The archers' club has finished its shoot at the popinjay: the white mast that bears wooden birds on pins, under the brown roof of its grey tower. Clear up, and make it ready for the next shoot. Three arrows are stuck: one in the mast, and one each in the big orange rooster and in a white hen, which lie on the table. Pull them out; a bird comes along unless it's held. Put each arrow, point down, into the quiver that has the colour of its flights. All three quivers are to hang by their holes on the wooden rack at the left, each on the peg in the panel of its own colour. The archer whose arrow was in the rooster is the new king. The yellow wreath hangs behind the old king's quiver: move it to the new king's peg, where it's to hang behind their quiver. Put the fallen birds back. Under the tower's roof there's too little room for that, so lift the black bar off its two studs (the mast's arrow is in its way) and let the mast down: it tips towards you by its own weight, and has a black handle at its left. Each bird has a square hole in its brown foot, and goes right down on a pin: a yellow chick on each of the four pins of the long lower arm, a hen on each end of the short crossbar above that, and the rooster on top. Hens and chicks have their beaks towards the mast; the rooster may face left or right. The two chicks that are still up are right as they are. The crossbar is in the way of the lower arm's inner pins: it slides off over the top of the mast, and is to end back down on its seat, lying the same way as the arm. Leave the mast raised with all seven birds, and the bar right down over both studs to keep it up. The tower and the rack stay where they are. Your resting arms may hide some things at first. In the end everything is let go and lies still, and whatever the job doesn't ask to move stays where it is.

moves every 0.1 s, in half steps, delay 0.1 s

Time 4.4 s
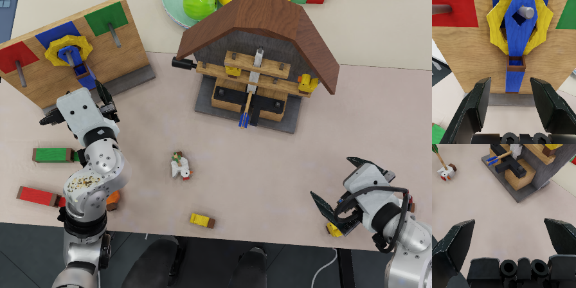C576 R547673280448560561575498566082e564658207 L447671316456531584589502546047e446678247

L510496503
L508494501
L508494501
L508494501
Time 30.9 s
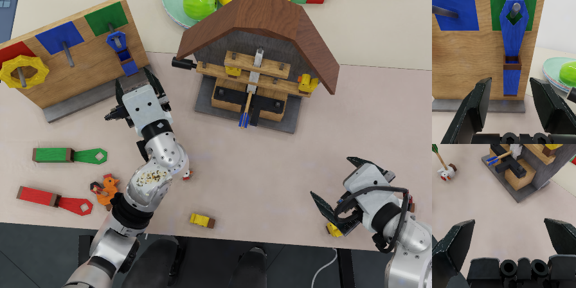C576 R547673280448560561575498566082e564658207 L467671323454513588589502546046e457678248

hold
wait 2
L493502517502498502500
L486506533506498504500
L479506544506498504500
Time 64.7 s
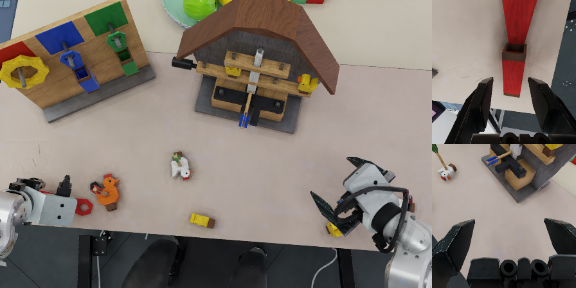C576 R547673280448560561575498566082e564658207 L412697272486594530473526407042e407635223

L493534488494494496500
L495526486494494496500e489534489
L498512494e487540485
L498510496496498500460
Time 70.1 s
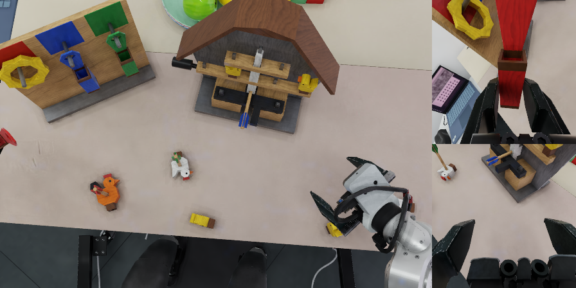C576 R547673280448560561575498566082e564658207 L408672291545534583560558444026e408655216

L529458510526470472490
L534460503528470476490
L536460503528470478490
L538462501528472478490
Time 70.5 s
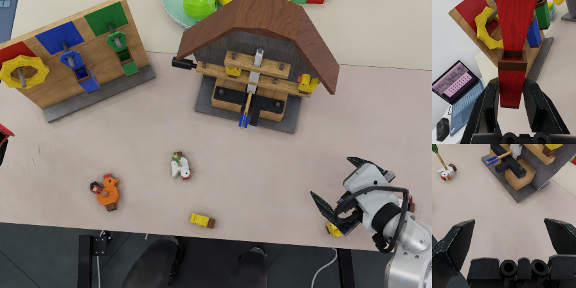C576 R547673280448560561575498566082e564658207 L412667293530515594577554467026e409659209

L538466499526472478490
L536474499524470478490
L538486501518468479490
L536496505514468477490
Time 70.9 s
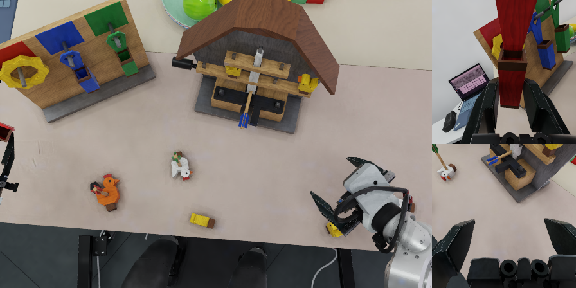C576 R547673280448560561575498566082e564658207 L418662294511497599588546492026e413664205

L537502507510468477490
L533514512504468476490
L533524514498468474490
L529534516494468472490
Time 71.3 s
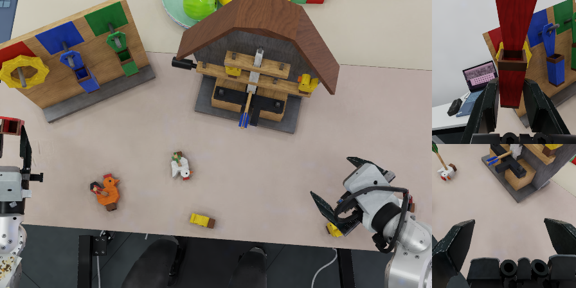C576 R547673280448560561575498566082e564658207 L422662297488490599593532515026e416670208

L529542516490468471490
L529546518488470471490
L530548520488470471490
L530546520488472471490
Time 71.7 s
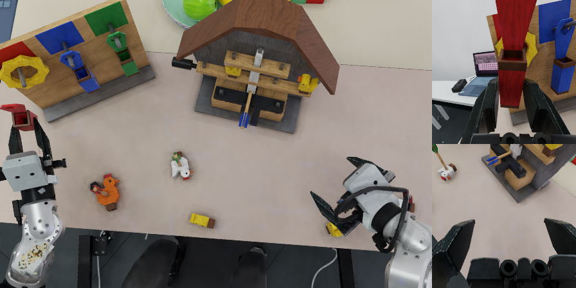C576 R547673280448560561575498566082e564658207 L426666301465497594592517535026e422678217

L529544518488474473490
L523534510489484483490
L523530508491488487490
L521524510493488486490
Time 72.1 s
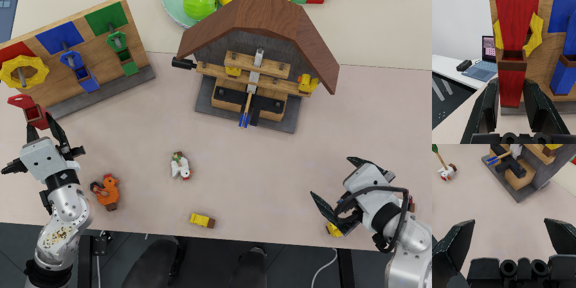C576 R547673280448560561575498566082e564658207 L428671303451506587587507548026e430682225

L523518510495492486490
L517512511497496492490
L513508513
L513506517500502496490
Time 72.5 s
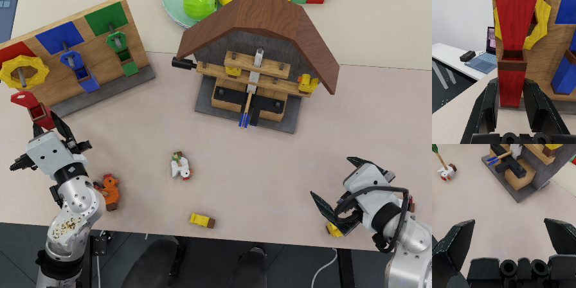C576 R547673280448560561575498566082e564658207 L429674305446512584584503554026e433684228

L511502517
L513502517502502498490
L513500511
L515498507
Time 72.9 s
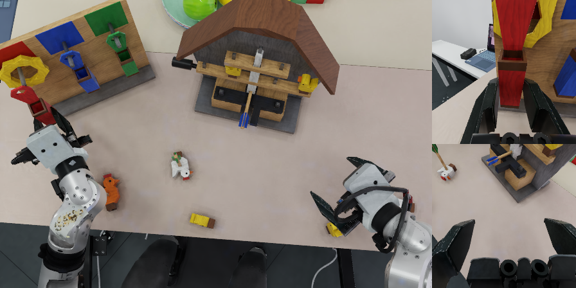C576 R547673280448560561575498566082e564658207 L428675307444513582583502556026e434684230

L516496503
L518494503502506500490
L518494503502506500490
L518494503502506500490
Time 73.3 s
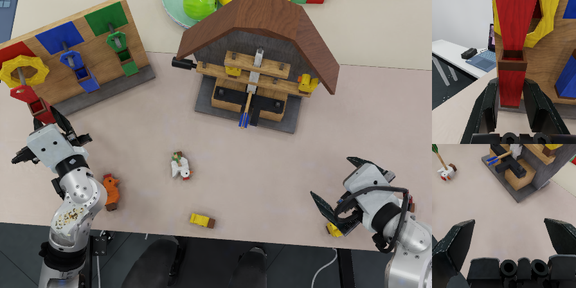C576 R547673280448560561575498566082e564658207 L428675307445513582583502556026e434684230

L514494503
L508496501
L504498502
hold
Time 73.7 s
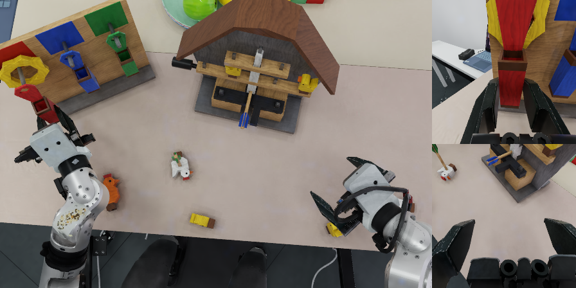C576 R547673280448560561575498566082e564658207 L430675308446513583584502554026e434684231

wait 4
L500500504498502500490
L498500506
L496504506
L492504507
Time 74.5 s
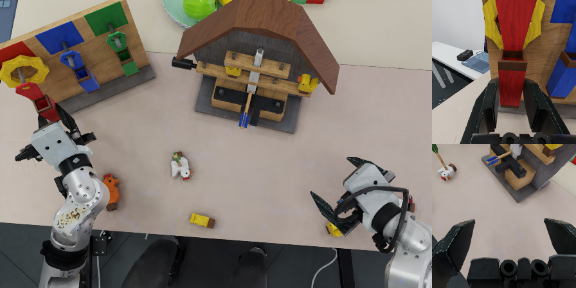C576 R547673280448560561575498566082e564658207 L430674308447512584585502553026e434683231

L492504507
L491502511
L491504511
L489504515
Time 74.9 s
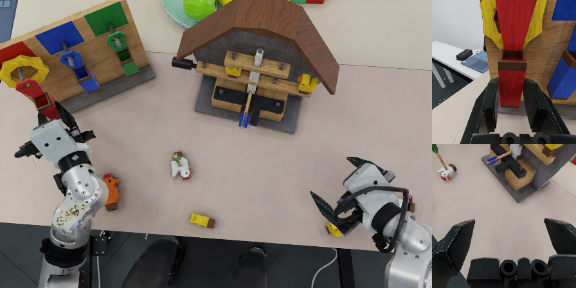C576 R547673280448560561575498566082e564658207 L430675310447513584585502553026e434683232

L489504515
L487502515
L487504513
L487506511
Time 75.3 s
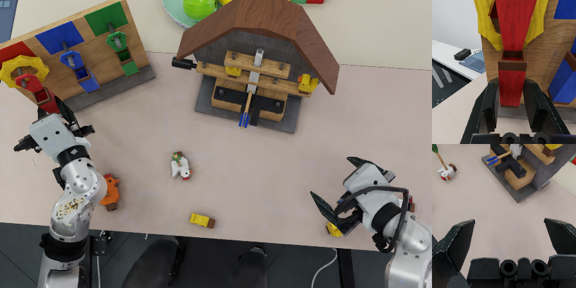C576 R547673280448560561575498566082e564658207 L429676313448514584585502552026e434683233

L487506511
L490506507
L492504503
L494502500
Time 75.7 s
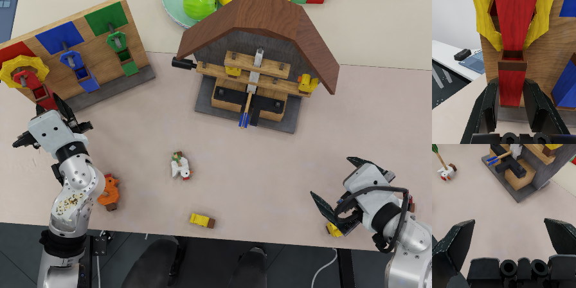C576 R547673280448560561575498566082e564658207 L428677314447513584585502553026e434682234

L496500500
L496502500
L496502500
L496500500
hold
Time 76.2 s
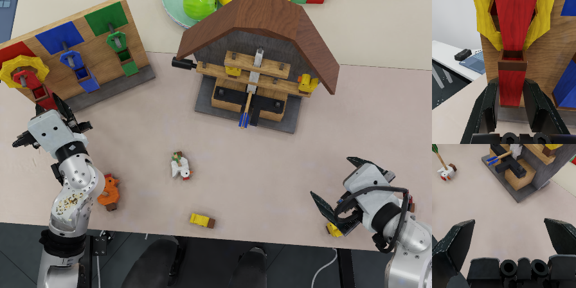C576 R547673280448560561575498566082e564658207 L428677314447513584585502553026e434682234

hold
hold
hold
L500500500500500500518
L500498500502500500518
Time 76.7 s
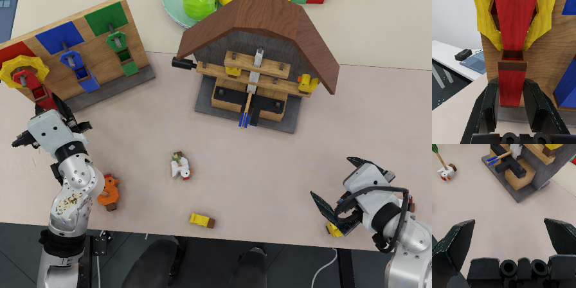C576 R547673280448560561575498566082e564658207 L428677314447513584585503553027e434682234

L500500500502500500515
hold
L498500498
hold
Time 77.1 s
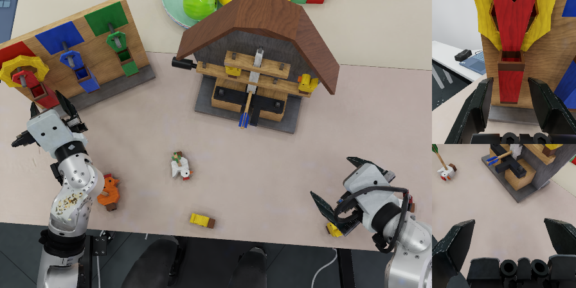C576 R547673280448560561575498566082e564658207 L427677314447513584585502553042e434682234

hold
L512490479
L523478460
L534458451498502502478
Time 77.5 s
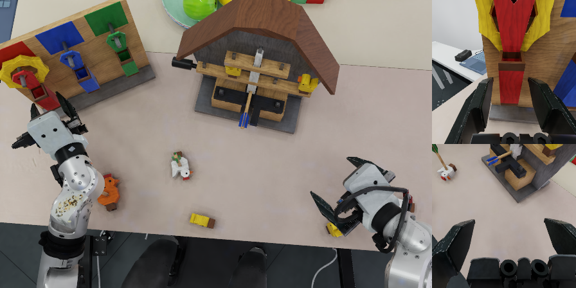C576 R547673280448560561575498566082e564658207 L428675311446512584584503554042e434682234

L541444457498506504478
L544430473499514518486
L543420487500520528500
L546442499501522536500
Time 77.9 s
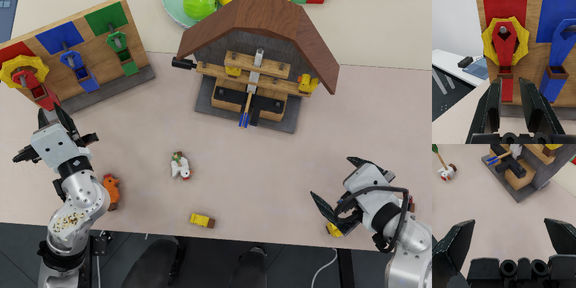C576 R547673280448560561575498566082e564658207 L435662306451505587587510548020e433681235

L550470500499524536500
L552496502499524538500
L552502504501524540500
L552506504503524540500
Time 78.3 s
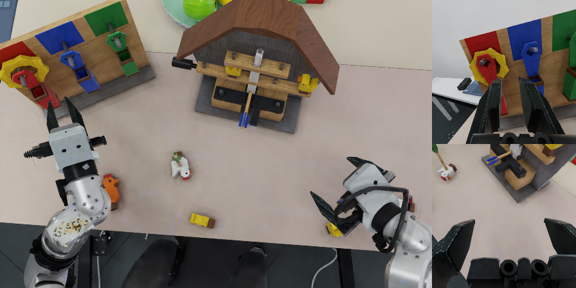C576 R547673280448560561575498566082e564658207 L442659306464495593588530536020e429677238

L552508504503524540500
L550510504503524538500
L548512504503524538500
L548510502503522538500
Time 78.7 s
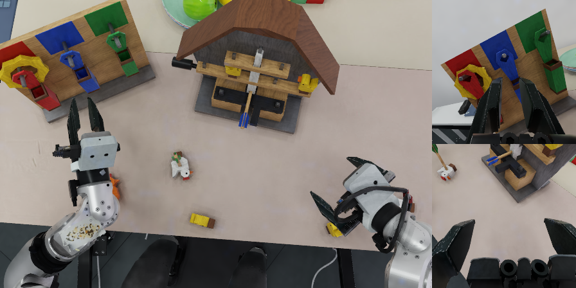C576 R547673280448560561575498566082e564658207 L450660307481487597583550523020e424673238

L548508504503522540500
L548508504503522540500
L544510505505522540500
L544508505505522540500
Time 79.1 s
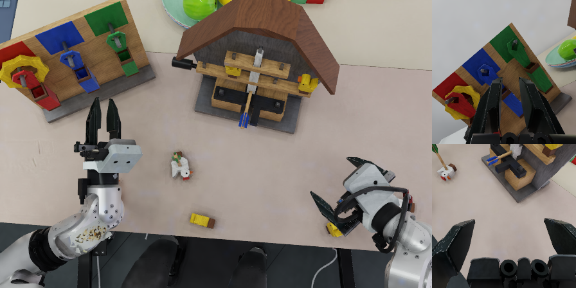C576 R547673280448560561575498566082e564658207 L458661307499482598572568513020e420669239

L546508505505522540500
L546508505505522540500
L544510505503522540500
L542508505503522540500
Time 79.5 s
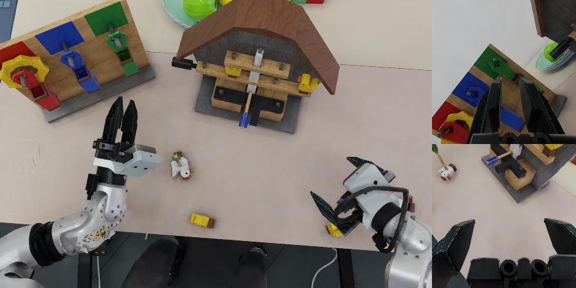C576 R547673280448560561575498566082e564658207 L465662308519482597555583505020e419663243

L544508505505522540500
L544508505505520540500
L542508505505520540500
L541508507505520540500
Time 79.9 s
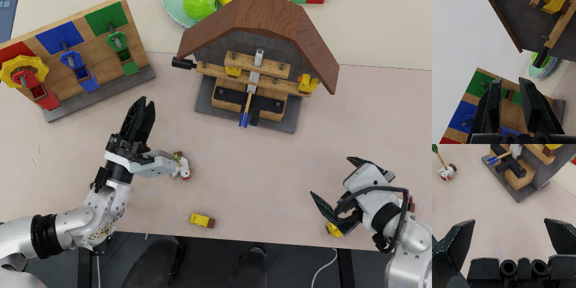C576 R547673280448560561575498566082e564658207 L474663308537486592534594500020e419658247

L541510507505520542500
L543508507505522540500
L541508507505522540500
L541508507507520540500
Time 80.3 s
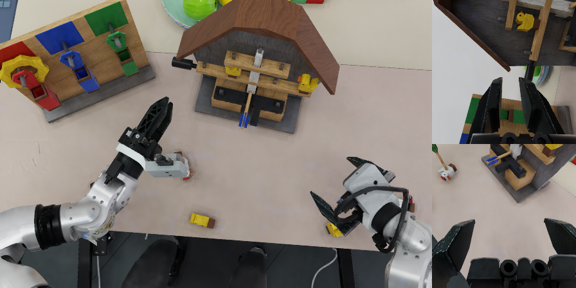C576 R547673280448560561575498566082e564658207 L481664309552495585511599499020e421653251

L543506509507520540500
L543506509507520540500
L543506509505522540500
L543506509505522540500
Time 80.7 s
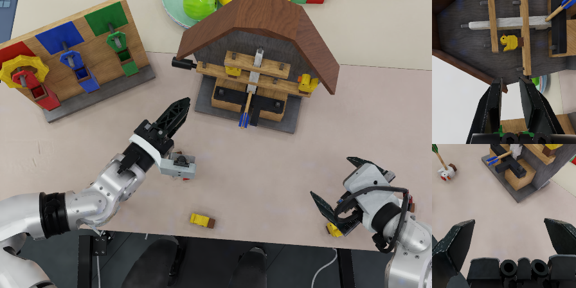C576 R547673280448560561575498566082e564658207 L489665309564507577487599502020e424648255

L543504509507522540500
L543504509507522540500
L543502511507520538500
L543504511505520538500
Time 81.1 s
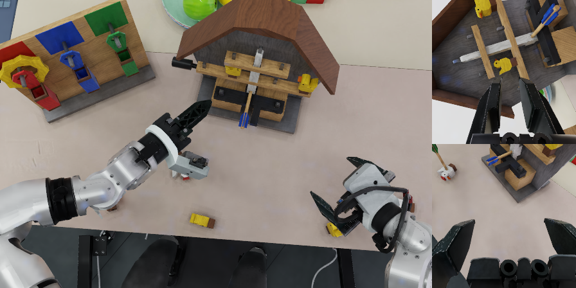C576 R547673280448560561575498566082e564658207 L497666310572522566464593509020e429644259

L543506513505520538500
L543520513507520538500
L541532513507520538500
L525522514506512524500
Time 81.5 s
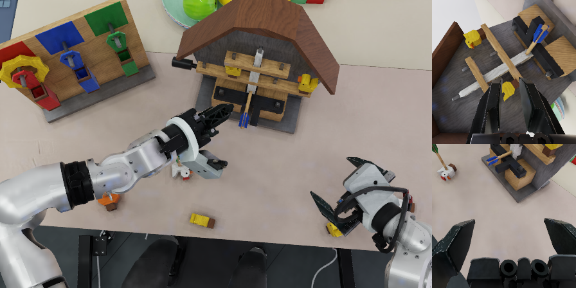C576 R547673280448560561575498566082e564658207 L506670309574538556445582517020e435641263

L513520517505506516500
L507520516505502508500
L513522513505504508500
L509516513504502504500
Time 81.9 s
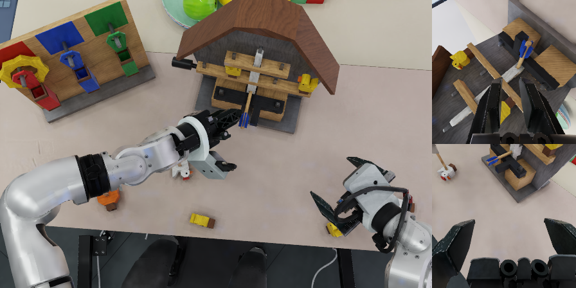C576 R547673280448560561575498566082e564658207 L508677310573545552438576521020e440641265

L509510513504502504500
L507506514
L507502512504500500500
L507502512504500500500
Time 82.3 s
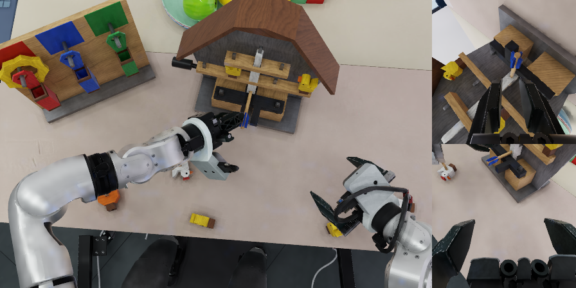C576 R547673280448560561575498566082e564658207 L509680310572547551436573523020e442643265

L509500511
L509502511504500500500
L505496512
L503490512
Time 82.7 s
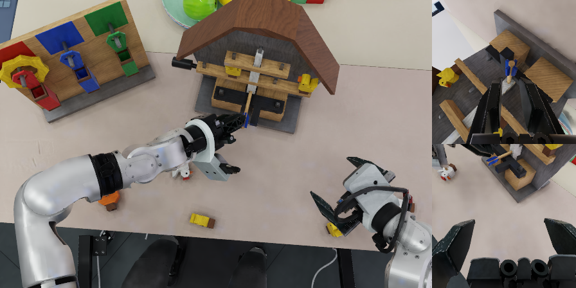C576 R547673280448560561575498566082e564658207 L510683310572548550435572524020e443644265

L503486512
L503484512
L503484512
L505484512
L505486510
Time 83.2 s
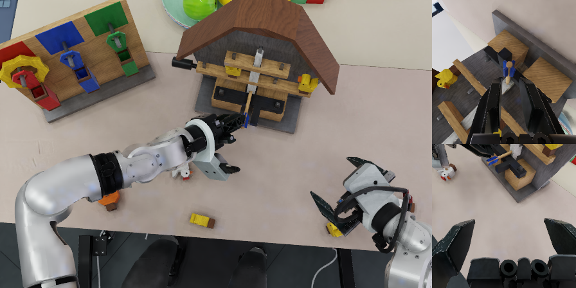C576 R547673280448560561575498566082e564658207 L510683311572548551435572524020e443644265

L504486506
L502490504
L502494502
hold
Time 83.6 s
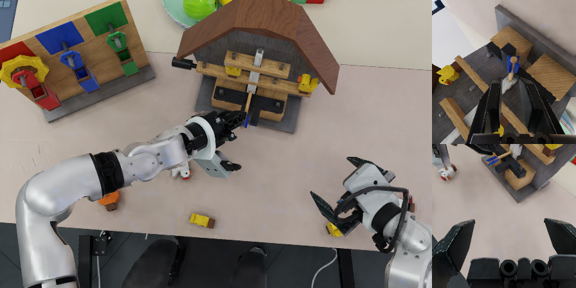C576 R547673280448560561575498566082e564658207 L510682312572547551436572525020e444644265

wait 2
L507508508498500502500
L513516513
L515518517
L513520517
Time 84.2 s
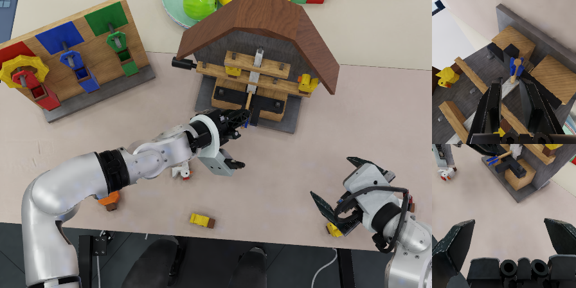C576 R547673280448560561575498566082e564658207 L513682313572546551436572525020e446645266

L509520513
L507520512
L500516506
L498514500
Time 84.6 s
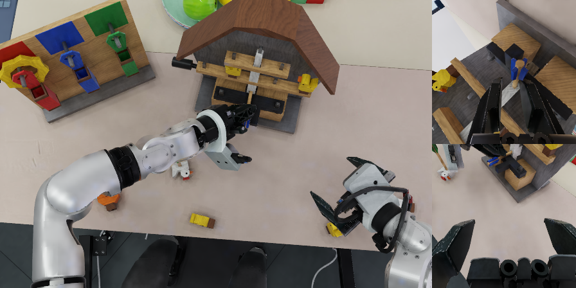C576 R547673280448560561575498566082e564658207 L515684316572546552436572525020e450646266

L496512498496500502480
L496512496496500502480
L500508494496502500492
L504504494498502498495
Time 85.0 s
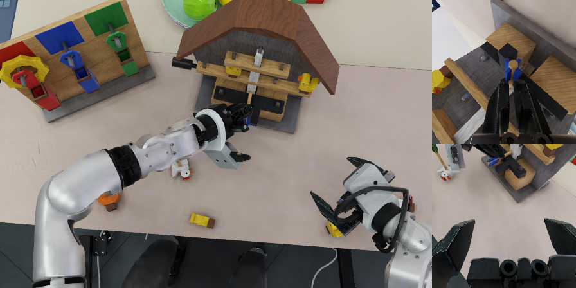C576 R547673280448560561575498566082e564658207 L514685316571548552434571524005e450646266

L502504496498502498495
L502504498500502500495
L502504498
L502504498
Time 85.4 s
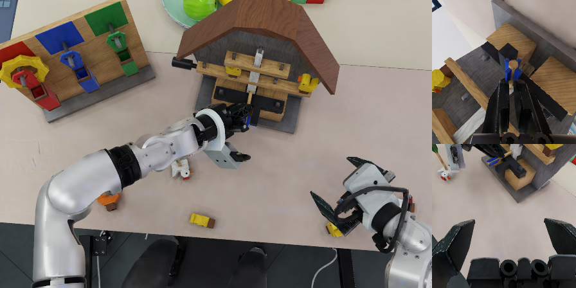C576 R547673280448560561575498566082e564658207 L514685316571547552435572524005e450646266

L502504496
L500504496
L497504486
L494504476
L493506466
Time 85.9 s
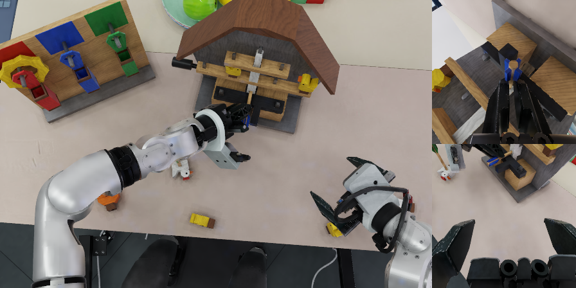C576 R547673280448560561575498566082e564658207 L514685315572547552436573524005e449646266

L493504464
L493502464
L493500464
L494498474
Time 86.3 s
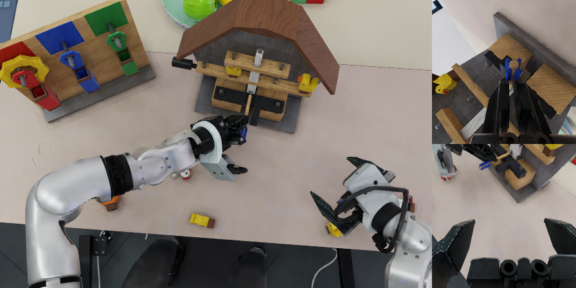C576 R547673280448560561575498566082e564658207 L513686308572548550436573524005e445646266

L491492487
L489490489
L491490487
L491490489
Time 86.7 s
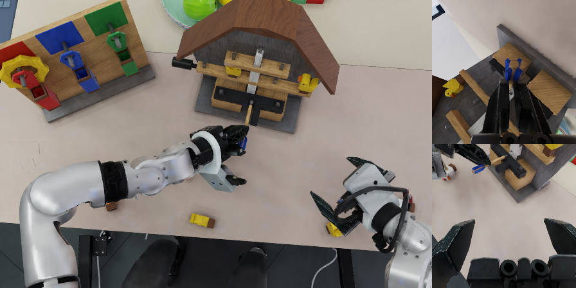C576 R547673280448560561575498566082e564658207 L513685305572548550435572524005e443646265

L491490491
L489490491
L491490491
L494492496
